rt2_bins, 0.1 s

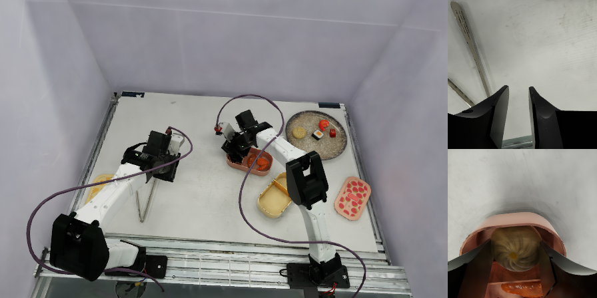R 446 -15 26, 20 48 -86, 93 -38 0, 49. L 291 224 121, 48 -13 -87, -26 -96 0, 25. Camera -123 32 950, 54 0 -84, 5 -100 3

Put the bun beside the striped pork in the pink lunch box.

0 128 129 126 128 129 128 124 128 128 128 128 128 128 176
